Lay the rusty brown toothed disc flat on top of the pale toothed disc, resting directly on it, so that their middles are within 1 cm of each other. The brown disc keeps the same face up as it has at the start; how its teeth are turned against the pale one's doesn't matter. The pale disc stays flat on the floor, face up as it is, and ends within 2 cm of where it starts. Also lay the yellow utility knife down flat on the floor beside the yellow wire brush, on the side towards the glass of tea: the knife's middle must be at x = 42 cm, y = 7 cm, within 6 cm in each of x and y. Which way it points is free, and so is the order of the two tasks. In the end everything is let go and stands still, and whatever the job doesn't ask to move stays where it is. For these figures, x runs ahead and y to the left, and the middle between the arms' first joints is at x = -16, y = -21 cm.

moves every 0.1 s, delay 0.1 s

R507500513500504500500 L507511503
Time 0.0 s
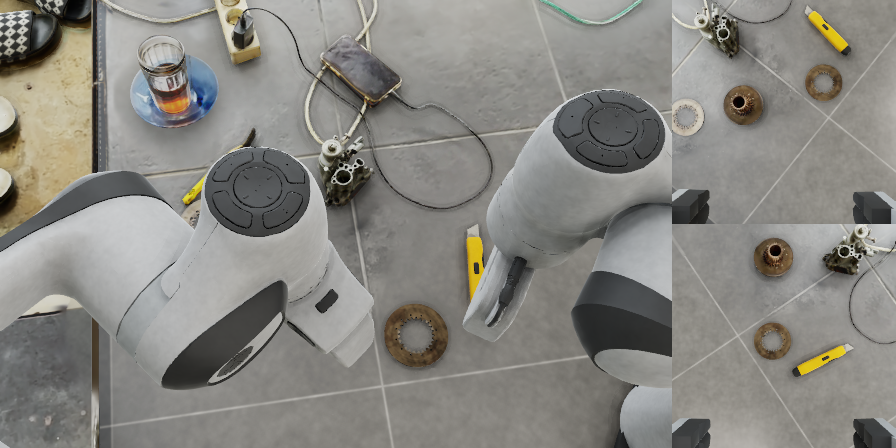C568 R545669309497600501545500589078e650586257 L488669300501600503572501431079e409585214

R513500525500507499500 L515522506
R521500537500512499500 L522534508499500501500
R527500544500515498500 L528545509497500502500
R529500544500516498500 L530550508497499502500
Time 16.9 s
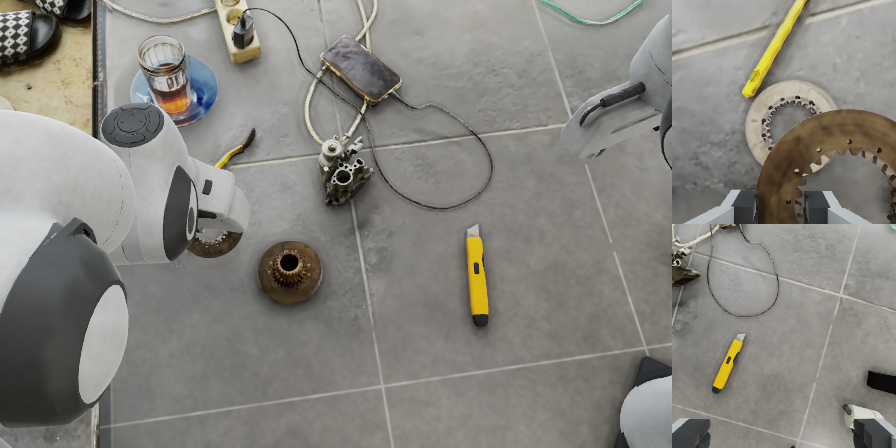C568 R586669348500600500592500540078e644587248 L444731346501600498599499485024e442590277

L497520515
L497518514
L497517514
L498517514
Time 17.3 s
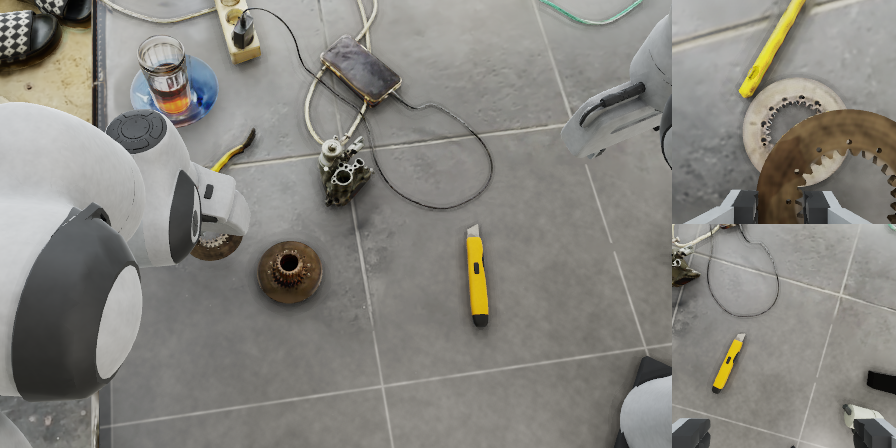C568 R586669349500600500592500540078e644587248 L444734347500600498599499485024e443592280

L498517514
L499515514
L499512513
L499510513
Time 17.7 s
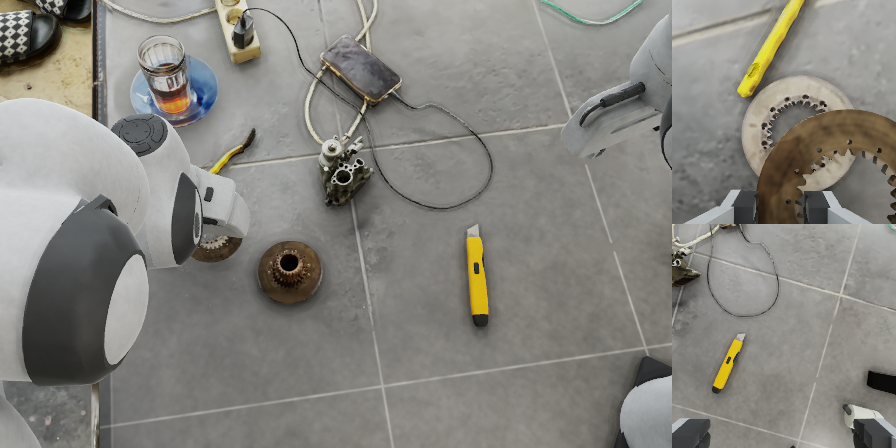C568 R586669349500600500592500540078e644587248 L443737347500600498599499485024e443593282

L499508513
L499507513
L499507513
L499507511
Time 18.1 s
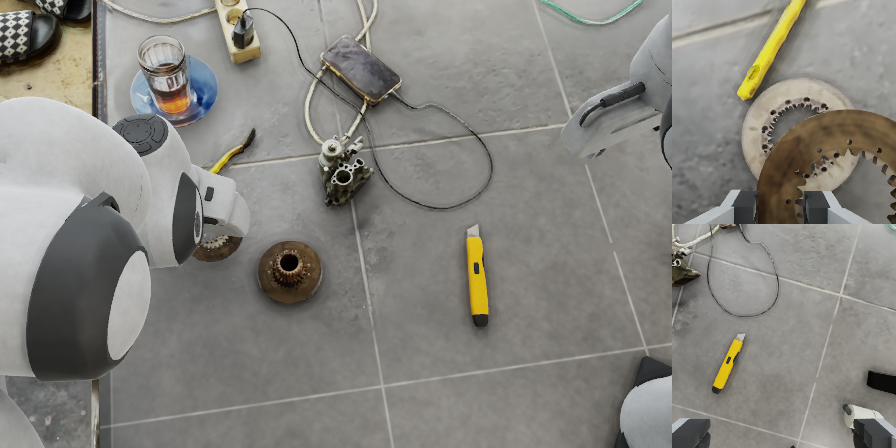C568 R586669349500600500592500540078e644587248 L443737349500600499599500485024e443594284

L500506507
L500504504
hold
hold
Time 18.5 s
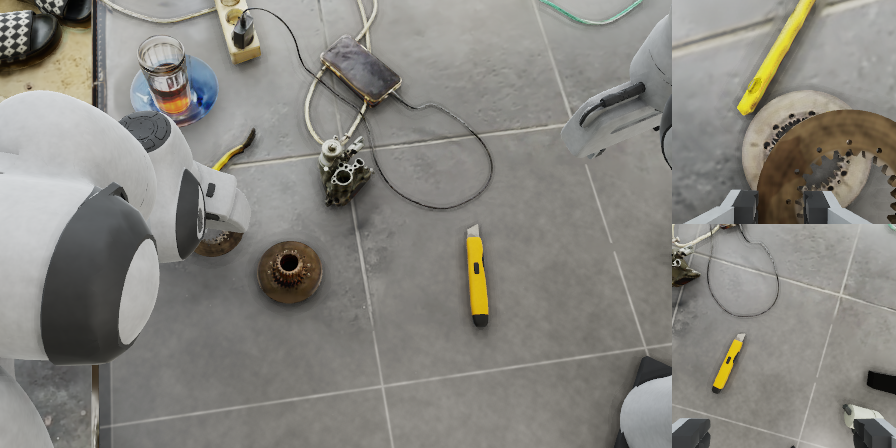C568 R586669349500600500592500540078e644587248 L443740350500600499599500484024e444596286

L500497499
L500497498
L500497498
L500497498
L500497498
L500497498
L500497498
L500497498
L500497498
L500497498
L500498497
L500499497
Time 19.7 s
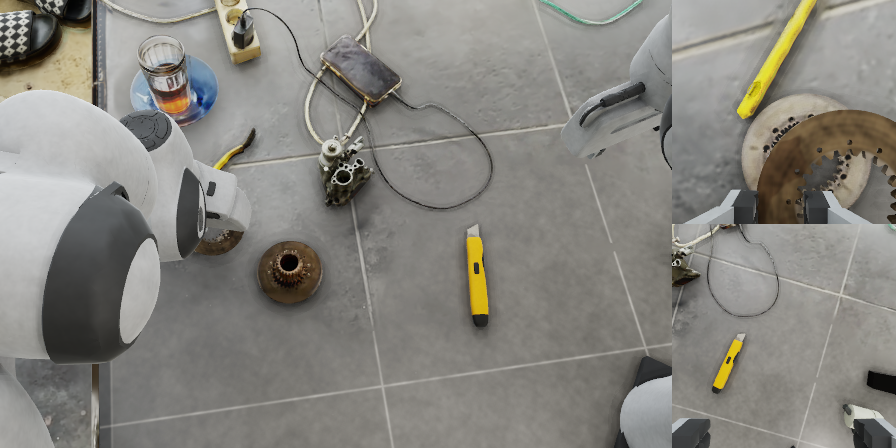C568 R586669349500600500592500540078e644587248 L443739351500600500599500484024e444596286

L500499497
hold
hold
hold
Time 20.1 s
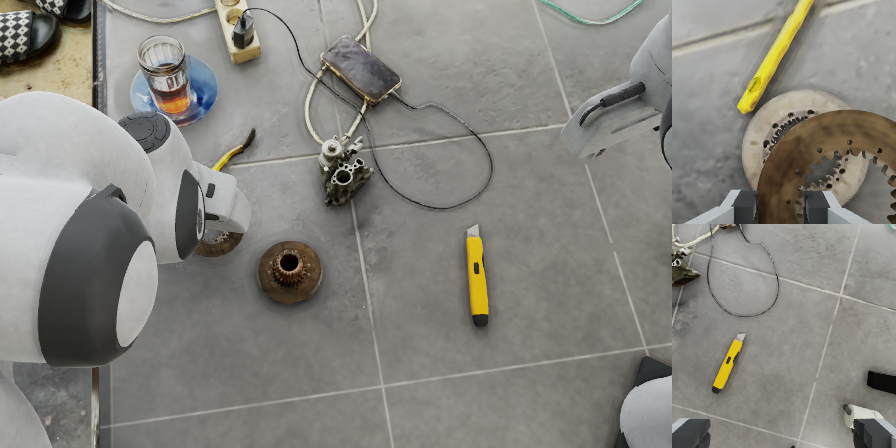C568 R586669349500600500592500540078e644587248 L443739350500600500599500485024e443595285

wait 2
L498507504
L497513506
L495517508
L495520509
L495522511
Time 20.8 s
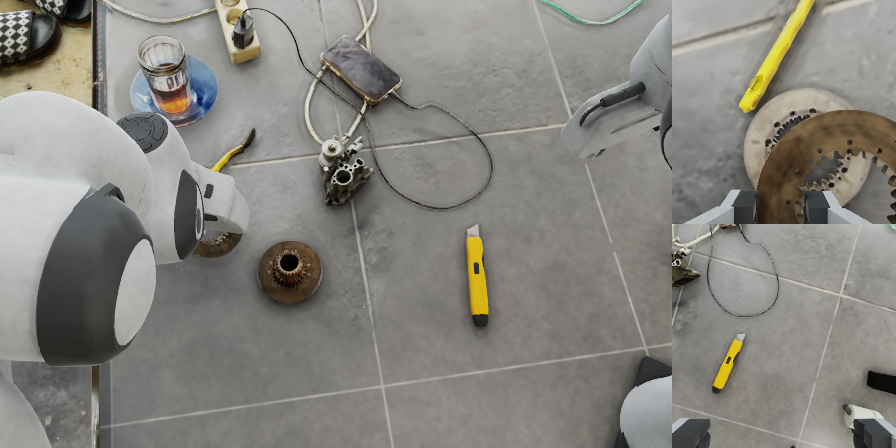C568 R586669349500600500592500540078e644587248 L442740350501600500599499484024e443596286

L496522512
L497520512
L497518513
L496516514
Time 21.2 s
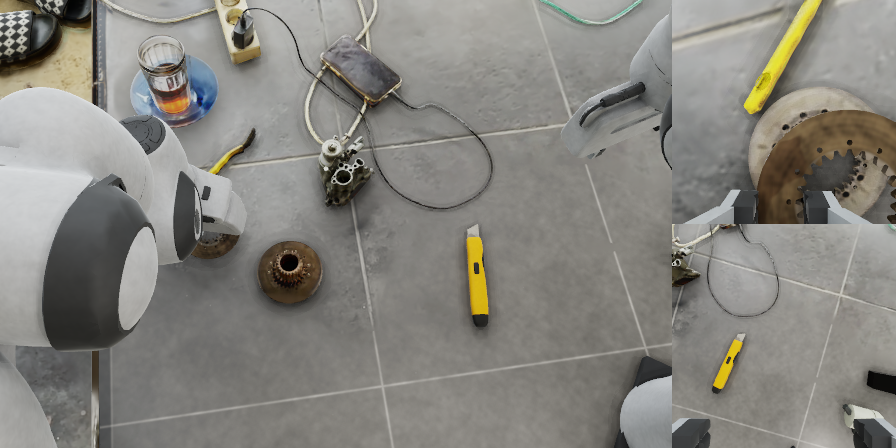C568 R586669349500600500592500540078e644587248 L441742351500600499599500484024e443598288

L495515515
L496514513
L497513511
L499512509
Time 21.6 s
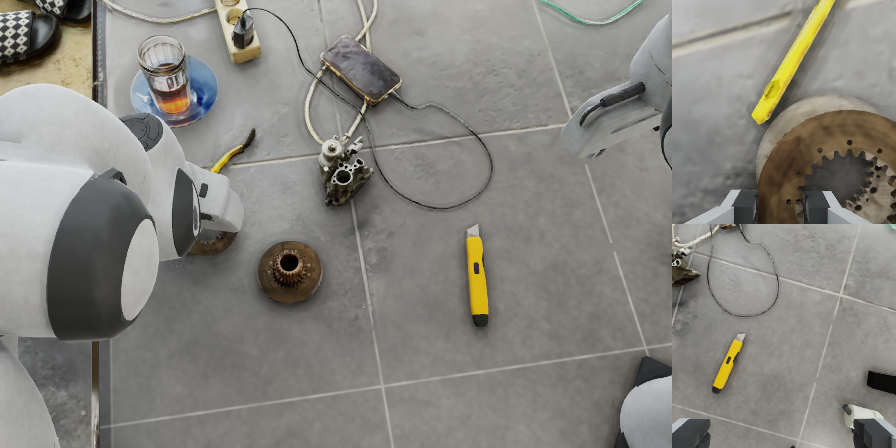C568 R586669349500600500592500540078e644587248 L440743352500600500599500484024e442599290

L500512508
L501511508
L500511507
L500509506
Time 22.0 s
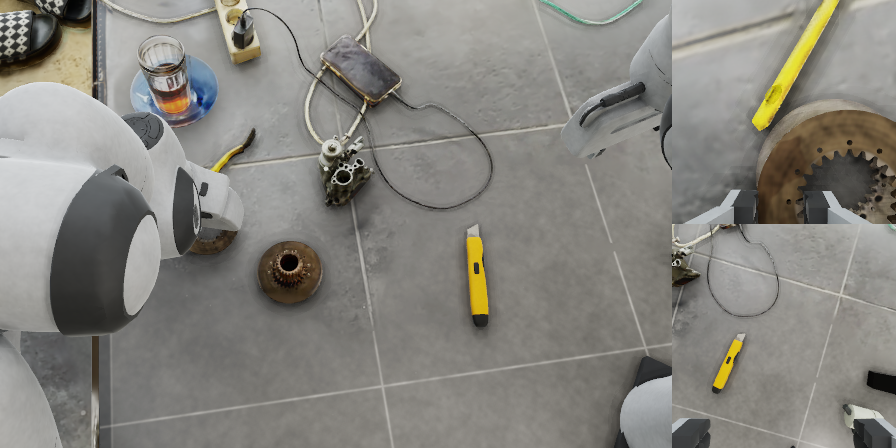C568 R586669349500600500592500540078e644587248 L440745353500600500599500484024e442600291

L499505503
hold
L500498500
L500497498
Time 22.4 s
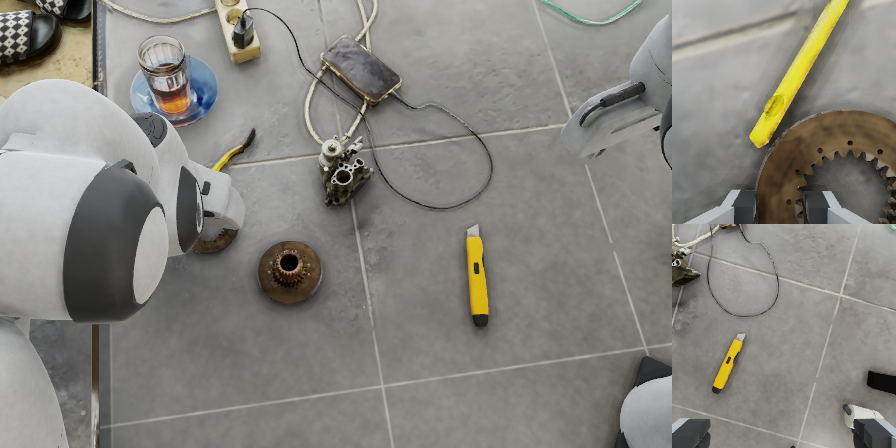C568 R586669349500600500592500540078e644587248 L440747355500600500599500484024e443602293

L500497498
L500497498
L500497498
L500497498
L500497498
L500497498
L500497498
L500497498
L500497498
L500497498
L500498498
L500499498
hold
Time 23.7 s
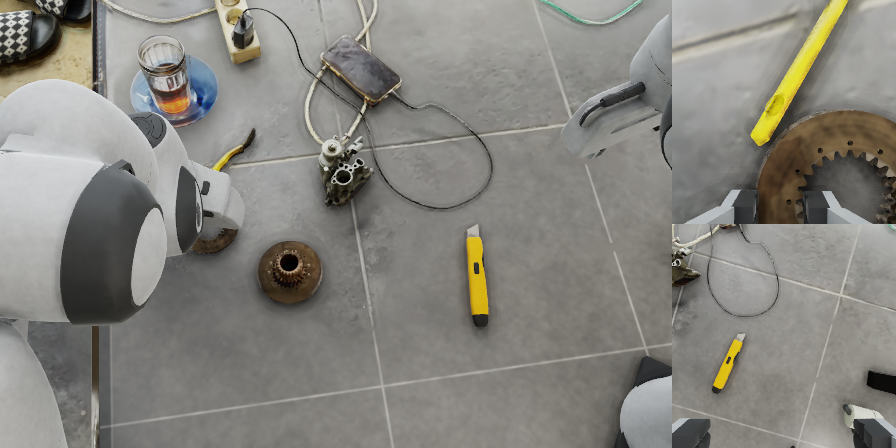C568 R586669349500600500592500540078e644587248 L440746354500600500599500484024e443601293

hold
hold
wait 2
L500500501500500500525
L500500501500500500525
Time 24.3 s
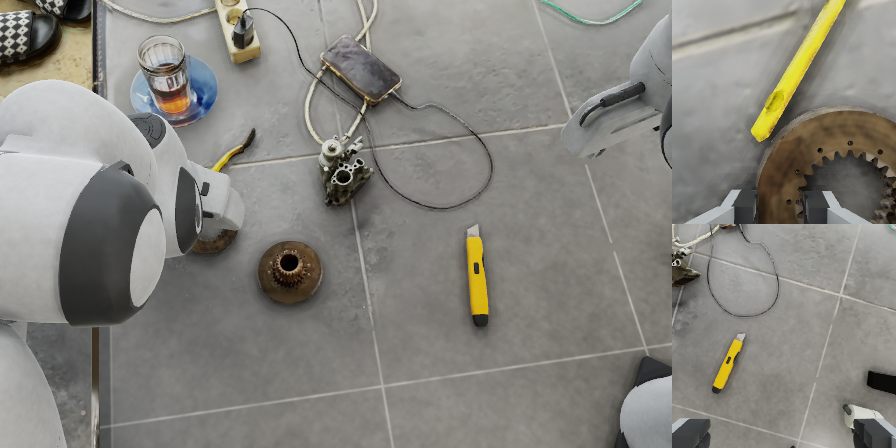C568 R586669349500600500592500540078e644587248 L440746354500600500599500484024e443601292

L500499501500500500524
L500498500
L500496500
L500495500
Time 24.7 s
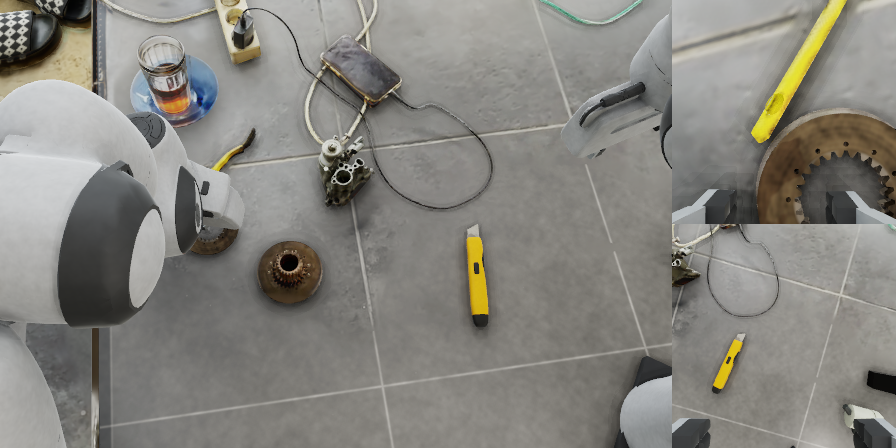C568 R586669349500600500592500540078e644587248 L440745354500600500599500484047e442601292

L500493499
L500491498
L507481495
L514472493
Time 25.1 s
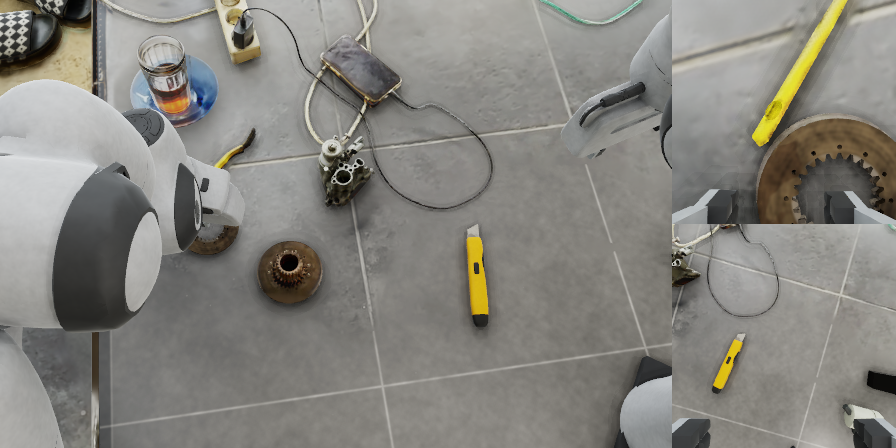C568 R586669349500600500592500540078e644587248 L440743355501600501599499484047e443599290

L527469491
L537471488
L543475486
L533484488499498503500
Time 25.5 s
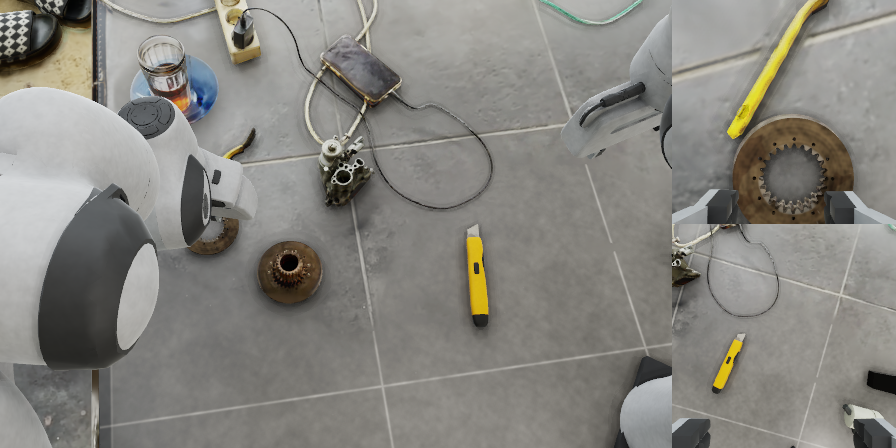C568 R586669349500600500592500540078e644587248 L450734353502600501599498483047e445595283

L532489488499497503500
L532492489499497503500
L537492489499497503500
L530493491499497503500
